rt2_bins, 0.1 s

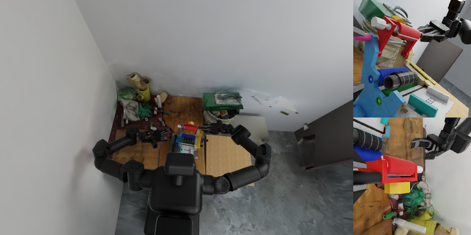R 447 -180 269, 12 91 -41, 99 -9 8, 23. L 381 96 226, 30 -91 -28, -57 6 -82, 63. Camera -85 14 1424, 47 2 -88, 9 -100 2

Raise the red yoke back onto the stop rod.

0 132 128 127 128 134 129 202 128 128 128 128 128 128 103
